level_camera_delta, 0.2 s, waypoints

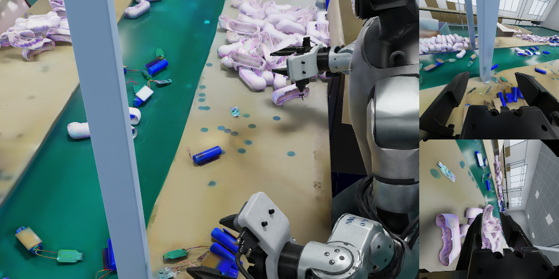R 146 622 1101, -83 31 47, -14 -92 37, 29. L 3 554 503, -83 27 50, 49 -9 87, 82. Camera 721, 0 60 80, 100 0 0

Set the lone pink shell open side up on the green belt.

R515509494499492500499
